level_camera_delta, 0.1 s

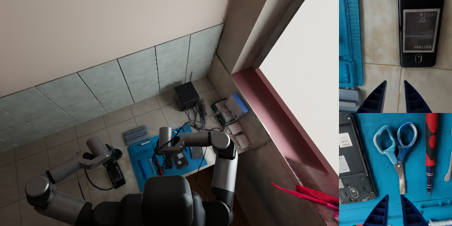R -40 1201 252, -4 100 0, -96 -4 -29, 17. L -335 1173 200, 0 100 0, -88 0 -47, 25. Camera 1254, -1 92 39, 100 1 0

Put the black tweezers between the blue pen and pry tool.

R572509542500503499499 L500500500500500500501
